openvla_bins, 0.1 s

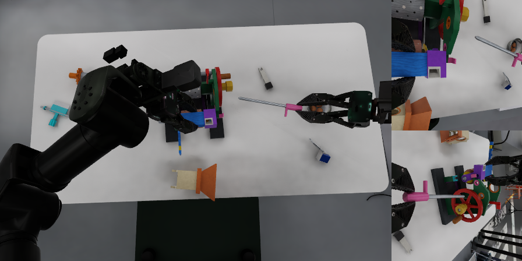R 291 -62 724, -84 -7 54, 19 -97 16, 16. L -4 -31 709, 53 27 80, 7 93 -36, 38. Camera 867, -1 -17 -99

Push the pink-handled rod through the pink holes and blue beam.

124 125 128 129 127 121 0 128 128 128 128 128 128 66
